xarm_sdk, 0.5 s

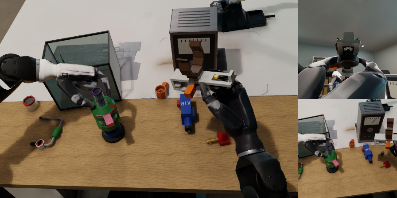R 430 -153 257, 23 66 71, 95 -30 -2, 31, tips -19 74 181, -21 130 190, -26 87 129, -44 91 126, -64 96 121. L 445 105 150, -57 -64 -51, 75 -66 0, 39, tips 10 93 158, 9 160 163, 19 114 109, 37 109 105, 54 114 103. Camera 12 -189 710, 60 23 -76, 19 -97 -14
right.set_servo_cartesian([430.1, -153.1, 257.4, -1.8, -44.6, -106.5])
right.set_gripper_position(318)
right.move_thumb(-18.8, 73.9, 180.8)
right.move_index(-20.8, 130.2, 189.7)
right.move_middle(-26.3, 87.1, 128.5)
right.move_ring(-43.8, 90.8, 126.4)
right.move_little(-64.5, 96.0, 121.0)
left.set_servo_cartesian([445.1, 105.1, 149.6, -179.9, 59.6, 48.5])
left.set_gripper_position(417)
left.move_thumb(10.0, 92.6, 158.2)
left.move_index(9.1, 159.8, 163.3)
left.move_middle(19.4, 114.2, 109.3)
left.move_ring(36.5, 109.3, 105.4)
left.move_little(54.0, 113.6, 103.0)

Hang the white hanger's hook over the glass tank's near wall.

right.set_servo_cartesian([429.8, -152.5, 255.3, -1.9, -44.7, -106.7])
right.set_gripper_position(0)
right.move_index(-20.8, 130.1, 189.7)
left.set_servo_cartesian([444.0, 104.7, 148.3, -179.1, 59.8, 48.9])
left.set_gripper_position(0)
left.move_thumb(10.3, 97.0, 157.5)
left.move_index(9.4, 151.5, 162.2)
left.move_ring(36.5, 109.4, 105.2)
